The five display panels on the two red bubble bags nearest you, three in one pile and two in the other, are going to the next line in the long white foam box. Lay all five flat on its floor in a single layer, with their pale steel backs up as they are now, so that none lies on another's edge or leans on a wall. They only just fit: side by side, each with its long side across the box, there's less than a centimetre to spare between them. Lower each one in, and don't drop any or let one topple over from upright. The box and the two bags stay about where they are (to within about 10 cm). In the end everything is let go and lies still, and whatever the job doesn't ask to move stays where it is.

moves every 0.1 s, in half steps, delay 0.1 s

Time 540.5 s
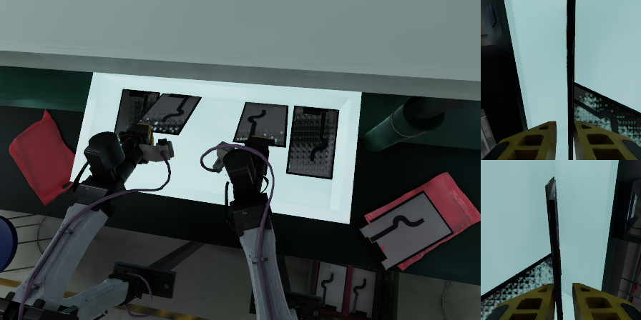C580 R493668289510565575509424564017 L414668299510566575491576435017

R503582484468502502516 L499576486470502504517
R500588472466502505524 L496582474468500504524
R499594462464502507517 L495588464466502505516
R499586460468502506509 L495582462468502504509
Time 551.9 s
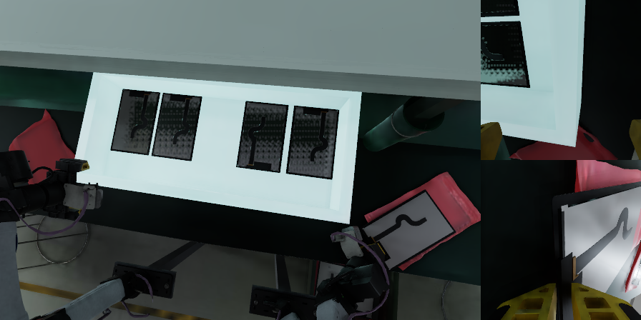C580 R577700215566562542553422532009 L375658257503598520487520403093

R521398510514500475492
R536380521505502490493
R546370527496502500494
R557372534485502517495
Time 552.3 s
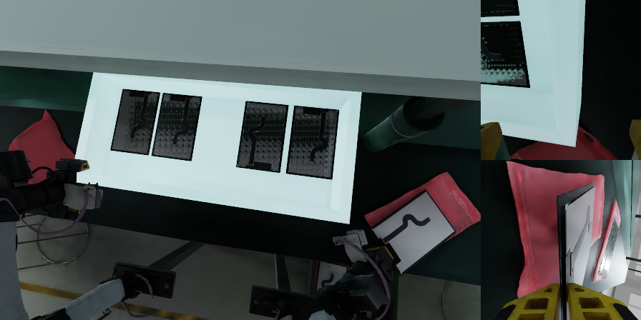C580 R581682218571553546545415527004 L375658257503598520487520403093

R554388530478502530500
R527400510478502530500
R499398492484500521500
R479386482489500513500
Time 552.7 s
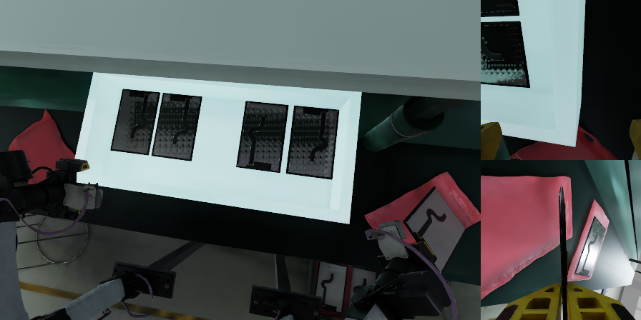C580 R589663224565564541554423533003 L375658257503598520487520403093

R479366482494500506497
R483344485
R485334487504500494497
R487382489504500494497
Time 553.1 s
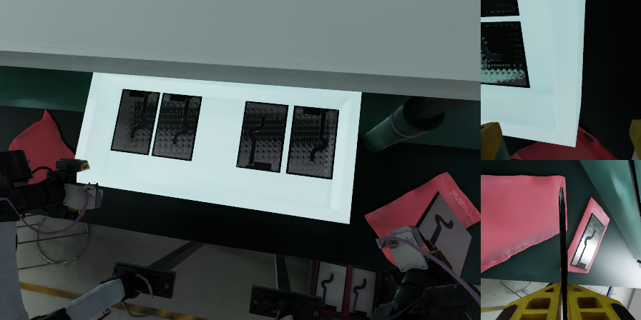C580 R587643222563567539557426536003 L375658257503598520487520403093

R491436491
R493482492
R498486496
R504476500504500494497
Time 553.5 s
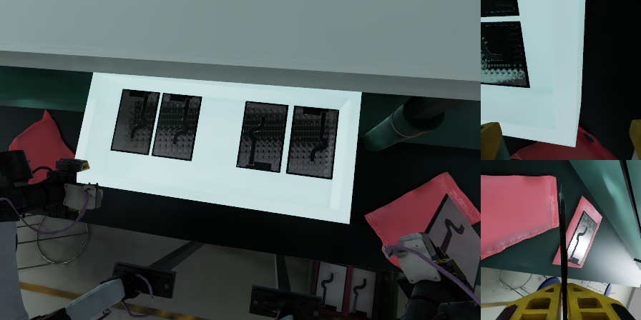C580 R585638221561569538559428537003 L375658257503598520487520403093

R508472503505500492497
R508470505505500492497
R508470505505500492497
R508474503505500492497
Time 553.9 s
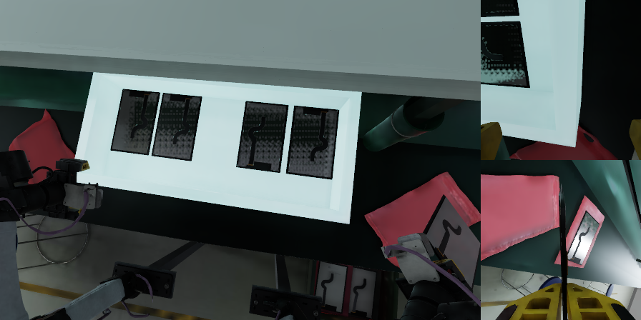C580 R585637221562569539558427536003 L375658257503598520487520403093

R506484504504500494497
R504492502
R502492502
R502494500
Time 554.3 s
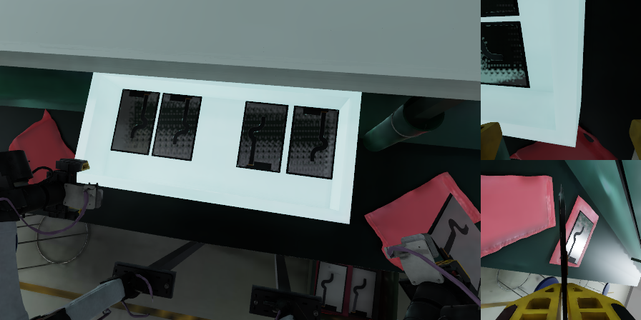C580 R586635221563567539557426536003 L375658257503598520487520403093

R502496500
hold
hold
hold
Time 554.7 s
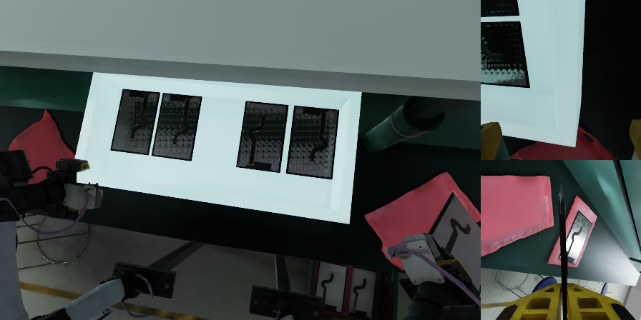C580 R586635221563566540556425535003 L375658257503598520487520403093

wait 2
R471498508500494500497
R441498516500490500497
R415500522500486500497
R403514523496484504497
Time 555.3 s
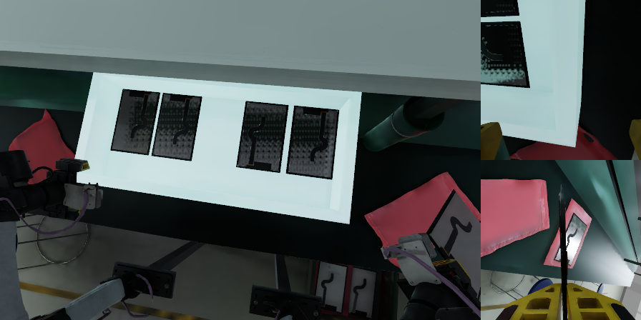C580 R580630224564562546551422536003 L375658257503598520487520403093

R405532517493486511497
R413540513491490513497
R413542513489492513497
R413538513489492511497
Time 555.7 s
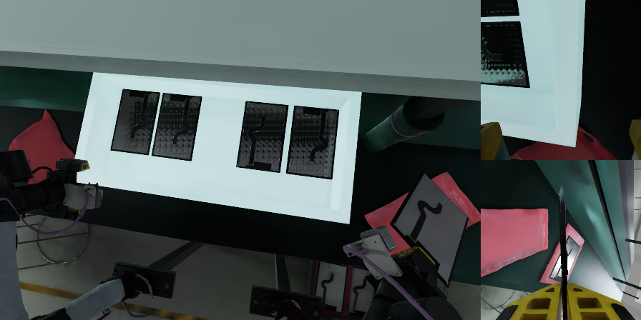C580 R564629229558562554546421541003 L375658257503598520487520403093

R415536510489494509497
R418536508488496507497
R420536506488496507497
R422536506488498505497
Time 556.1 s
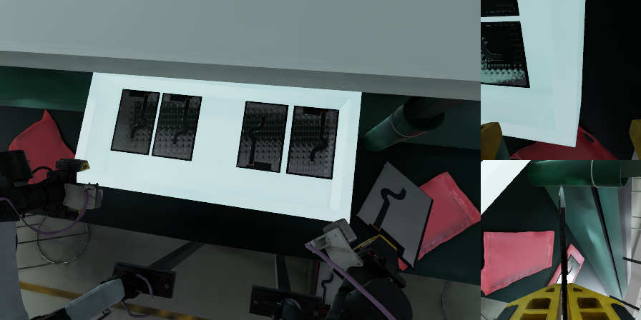C580 R549629234550562560542422546003 L375658257503598520487520403093

R424534504488498505497
R426534504488498503497
R428532503488500501497
R430528505488500499497
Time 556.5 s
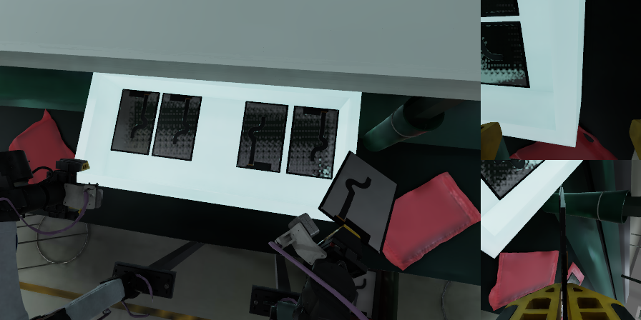C580 R533630238543563565538422550003 L375658257503598520487520403093

R432524507488500499497
R435520511490500497497
R435514511492500497497
R435510511494500494497
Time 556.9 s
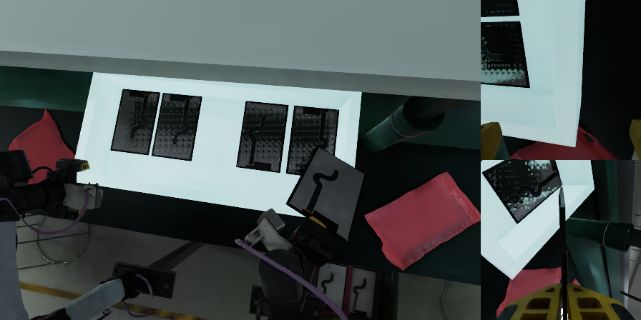C580 R521632241536565567534424555003 L375658257503598520487520403093

R437510513494500494497
R437512513493500492497
R437512513493500490497
R435512515493498490497
